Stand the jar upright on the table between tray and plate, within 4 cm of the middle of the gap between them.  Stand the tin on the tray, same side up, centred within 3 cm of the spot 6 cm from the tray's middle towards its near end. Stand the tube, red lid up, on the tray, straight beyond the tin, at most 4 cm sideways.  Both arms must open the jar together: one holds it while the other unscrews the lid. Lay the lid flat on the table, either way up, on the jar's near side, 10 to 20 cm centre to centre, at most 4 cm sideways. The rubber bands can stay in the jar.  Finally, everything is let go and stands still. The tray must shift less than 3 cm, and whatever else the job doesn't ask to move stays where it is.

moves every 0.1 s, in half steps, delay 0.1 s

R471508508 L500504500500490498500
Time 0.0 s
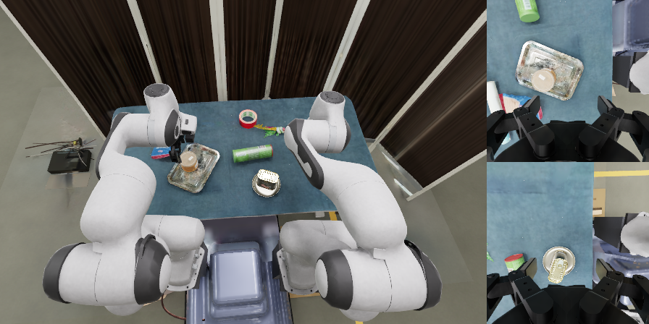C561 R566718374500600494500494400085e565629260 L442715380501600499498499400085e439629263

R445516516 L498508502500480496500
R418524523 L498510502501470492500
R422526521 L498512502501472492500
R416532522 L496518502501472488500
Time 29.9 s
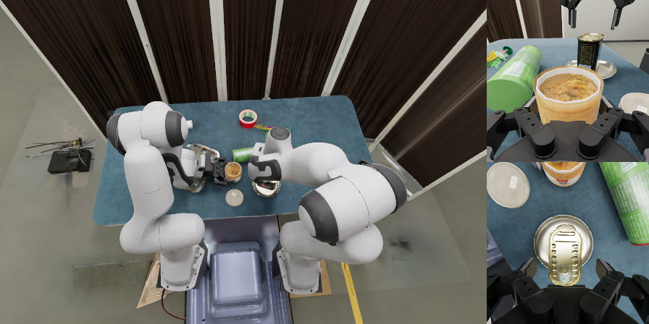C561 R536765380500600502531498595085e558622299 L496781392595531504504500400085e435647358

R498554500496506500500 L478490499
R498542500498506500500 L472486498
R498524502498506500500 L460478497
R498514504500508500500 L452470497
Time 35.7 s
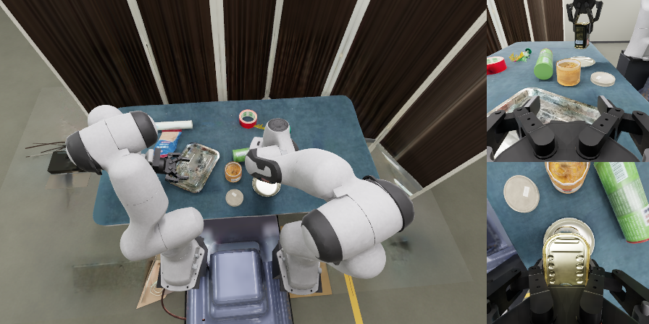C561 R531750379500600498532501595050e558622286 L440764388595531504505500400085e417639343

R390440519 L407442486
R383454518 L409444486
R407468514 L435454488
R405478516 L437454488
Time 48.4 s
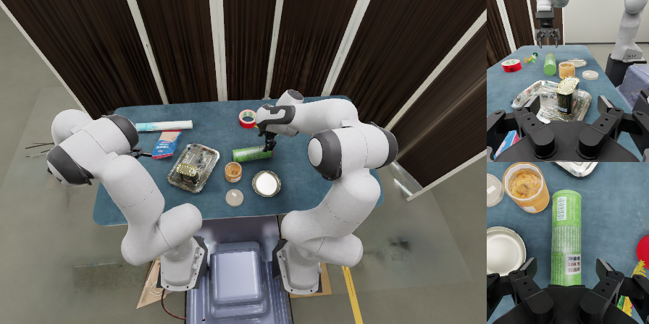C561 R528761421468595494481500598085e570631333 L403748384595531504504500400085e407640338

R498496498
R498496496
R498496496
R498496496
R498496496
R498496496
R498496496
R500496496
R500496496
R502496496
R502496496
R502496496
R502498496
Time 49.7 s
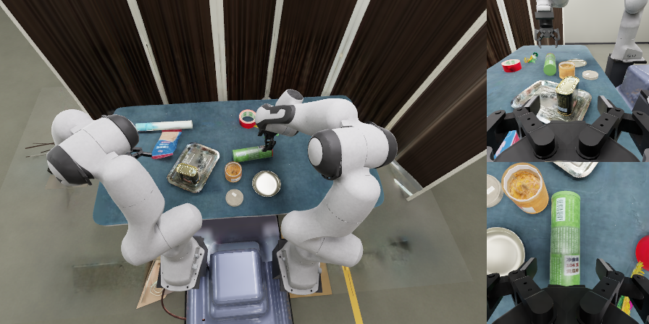C561 R528761421469595494481500598085e570631333 L403748384595531504504500400085e407640338

R502498496
R502500494
R500502494
R500502494
R500502496
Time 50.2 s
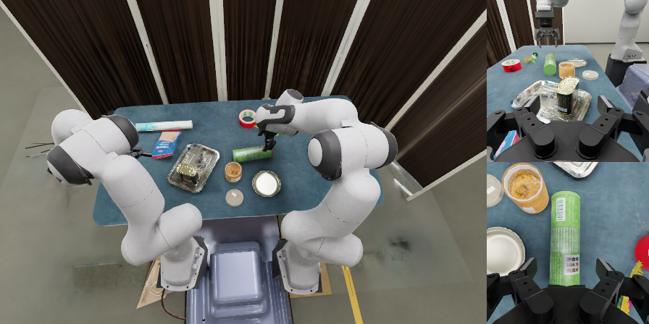C561 R528761421469595494481500598085e570631333 L403748384595531504504500400085e407640338

hold
hold
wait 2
R490528501
R480556501
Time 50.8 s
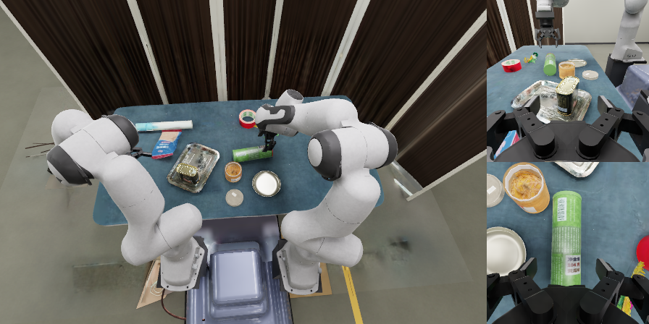C561 R528761421469595494481500598085e570631333 L403748384595531504504500400085e407640338

R476566502
R474582506
R477586508
R481578513
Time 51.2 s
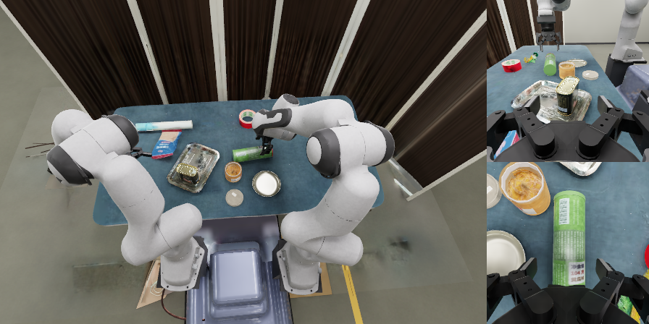C561 R524768419470595494481501598085e570633337 L403748384595531504504500400085e407640338

R485570513
R487560513
R487552515
R489544517
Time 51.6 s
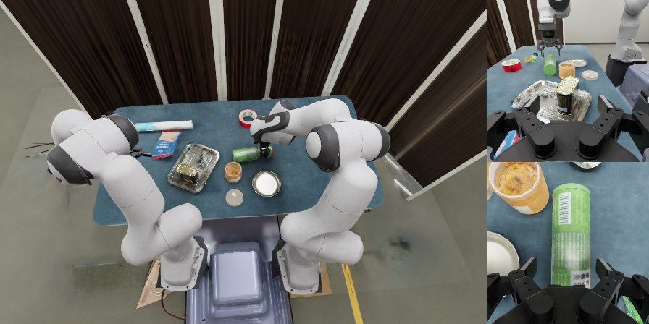C561 R523774418469595493481501598085e570636341 L404748384595531504504500400085e407640338

R489540515
R489540515
R489540515
R489540513
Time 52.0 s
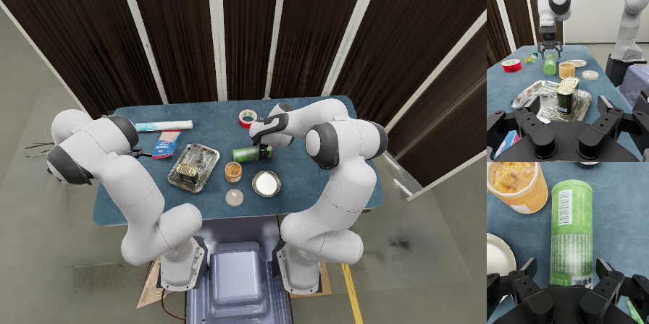C561 R522777417469595493481501598085e571637343 L404748384595531504504500400085e407640338

R491538513
R493532516e518528531
R495528516e518524529
R495524516
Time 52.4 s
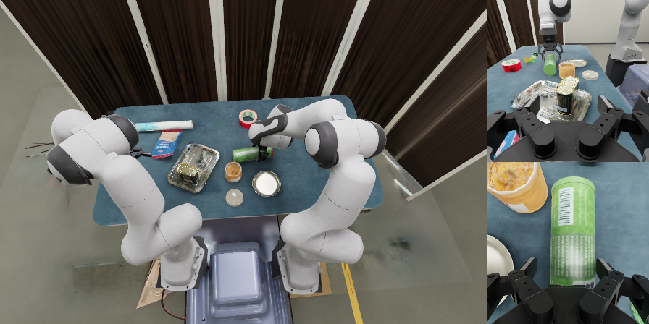C561 R522780417470595493481501598085e571638345 L404748384595531504504500400085e407640338

R495520518
R495518518
R493516516
R493512514502500504460
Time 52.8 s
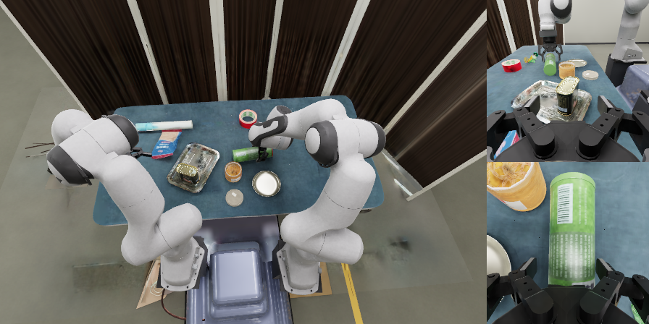C561 R522781418470595494481501598085e571639346 L404748384595531504504500400085e407640338

R495506512500500502460
R498502506500500500460
R498498502500500500460
R498498498500500500460
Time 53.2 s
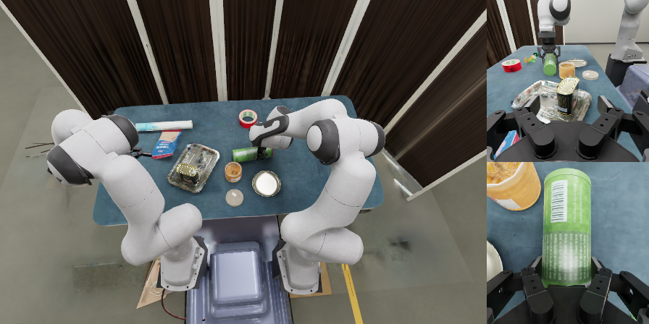C561 R521783419469595494481500598064e573641348 L404748384595531504504500400085e407640338

R498496498500500500460
R498496498500500500460
hold
hold
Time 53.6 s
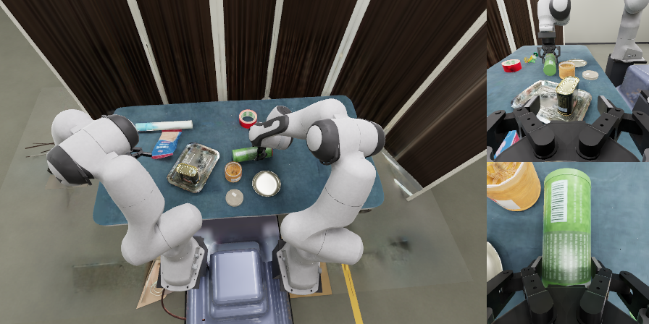C561 R521782419469595494481500598064e573641348 L404748384595531504504500400085e407640338

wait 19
R502502496
R502502496
R502502496
R502502496
hold
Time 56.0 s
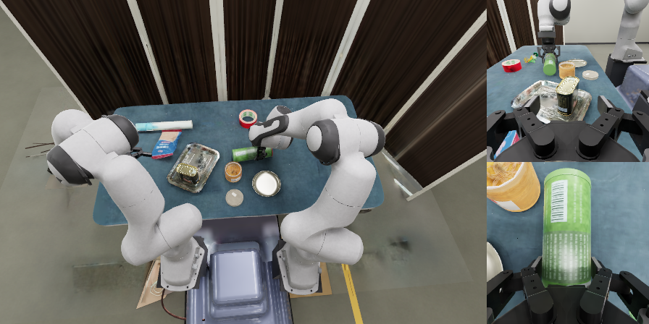C561 R521782419469595494482500598064e573641348 L404748384595531504504500400085e407640338

hold
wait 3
R500462500496504498490
R500426500492508497490
R498410502482518495490
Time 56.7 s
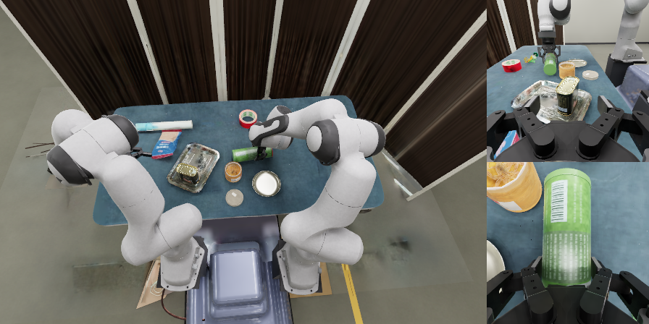C561 R521780418469595492482502598064e572639346 L404748384595531504504500400085e407640338

R496406506475530490490
R489416507469536490490
R481430509465540490490
R473442510462540491490
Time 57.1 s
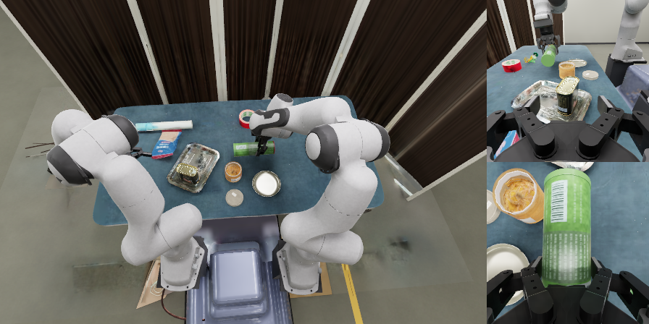C561 R522767417472595484495515599064e569635340 L404748384595531504504500400085e407640338

R469450512462540491490
R465454514462542491490
R461456515462542491490
R455462517463542489490
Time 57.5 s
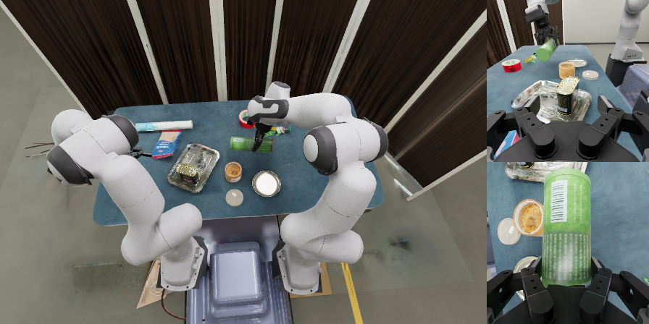C561 R519758416473592472516533593064e568634339 L404748384595531504504500400085e407640338

R451468517462542491490
R445478518460542491490
R441486520460542491490
R438496522458540491490
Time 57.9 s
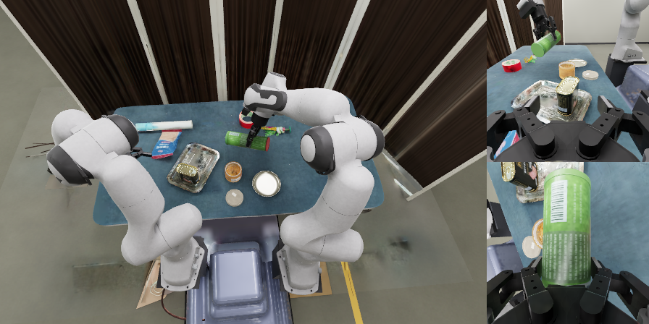C561 R512748414471587460539549578064e566635341 L404748384595531504504500400085e407640338

R436500524458540491490
R434506524458542491490
R432510523458542491490
R432512523458542491490
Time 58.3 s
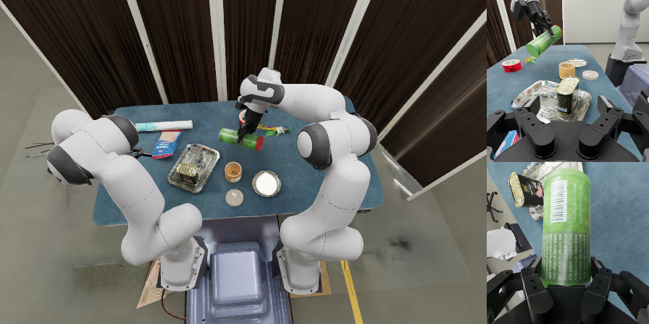C561 R504745414466581452553559561064e565639346 L404748384595531504504500400085e407640338

R434514522458542491490
R434516522457542489490
R434516522457542489490
R434518522457542489490
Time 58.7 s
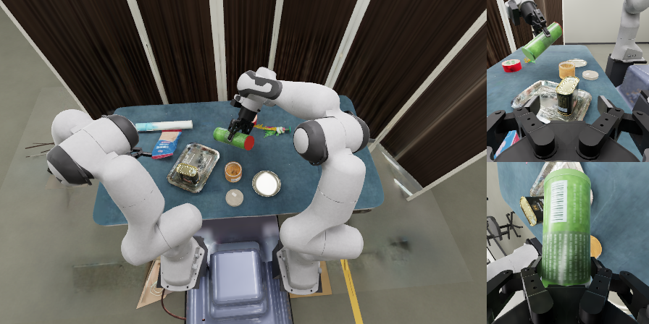C561 R493743413458571444567566533064e564644351 L404748384595531504504500400085e407640338

R434518522459540489490
R435518520459540487490
R435518520457540487490
R435518518457540487490
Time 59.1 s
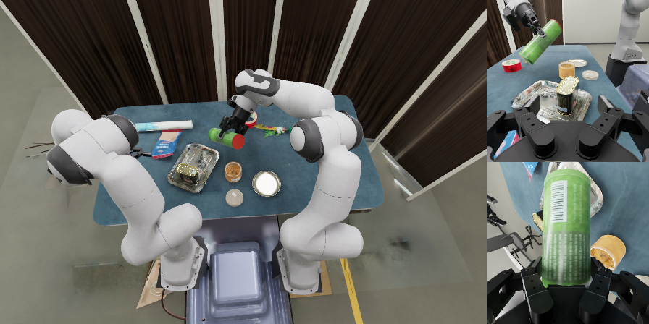C561 R485743413450563440574567509064e563647355 L404748384595531504504500400085e407640338

R437518518457540489490
R437518518457540489490
R437520518457542487490
R437522520459542487490
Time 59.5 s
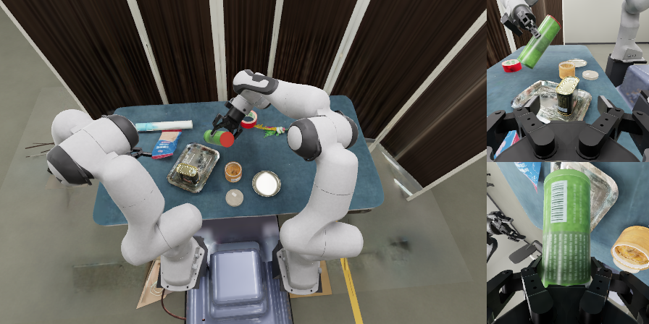C561 R476741413441553439576562481064e561650358 L404748384595531504504500400085e407640338

R435524520459542485490
R435524518459542485490
R435526516459542485490
R435528512459542485490
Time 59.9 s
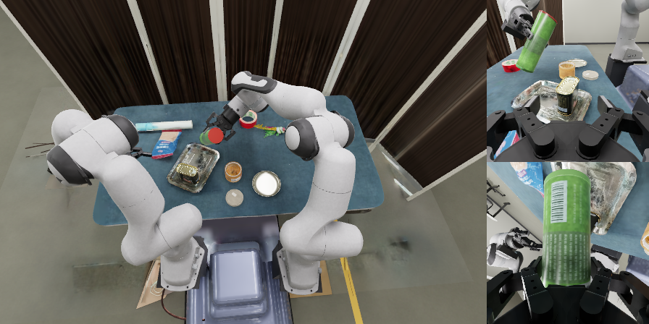C561 R466739414431544442572552454064e560652359 L404748384595531504504500400085e407640338

R435530510459542485490
R435532508459542485490
R435532506457542485490
R436534504457542487490
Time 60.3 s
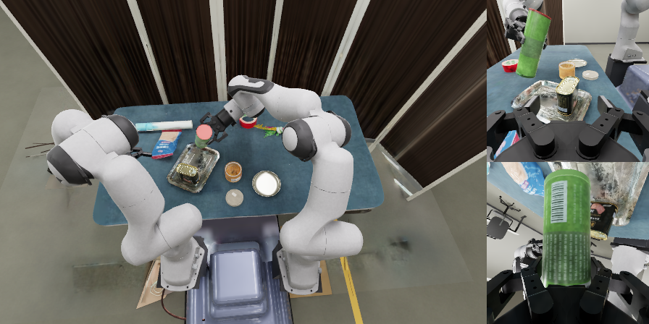C561 R457739414423538449563537432064e558652359 L404748384595531504504500400085e407640338

R438536504457542487490
R440542504457542485490
R442548504457540485490
R454564505463536487490
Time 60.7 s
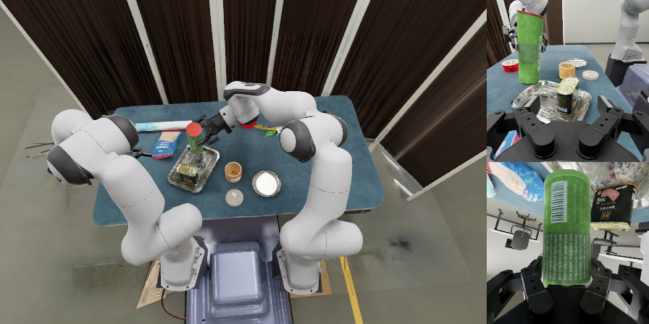C561 R447741414415532459549519415064e556652358 L404748384595531504504500400085e407640338

R466576504469530490490
R478580507473524490490
R485576507480516493490
R489568509486510495490
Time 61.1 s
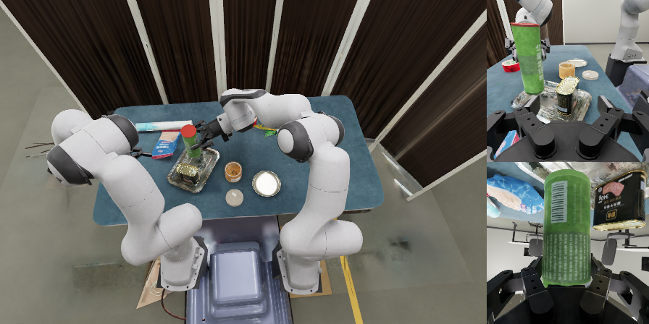C561 R443747413411532466537505407064e554653359 L404748384595531504504500400085e407640338

R491554509490506497490
R491546511492506499490
R489542513494504500490
R489538515496504500490
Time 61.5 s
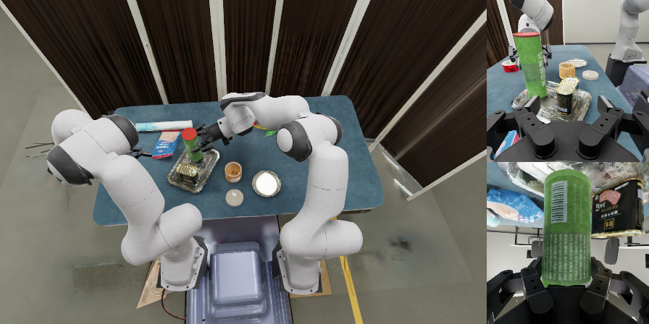C561 R443752413411531467535502406064e554656361 L404748384595531504504500400085e407640338

R489534515
R489530515
R489528515
R489528517
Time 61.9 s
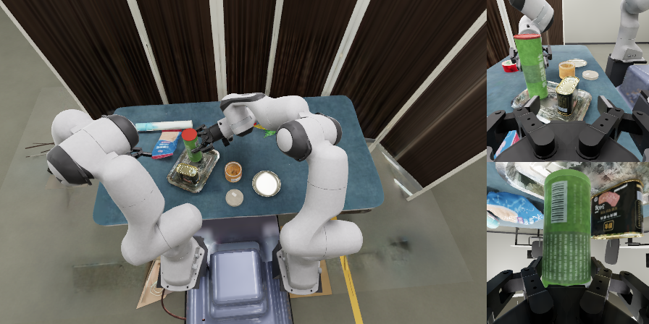C561 R443753413411531467535501406064e554657361 L404748384595531504504500400085e407640338

R489526513
R491524509
R494520506
R496516502
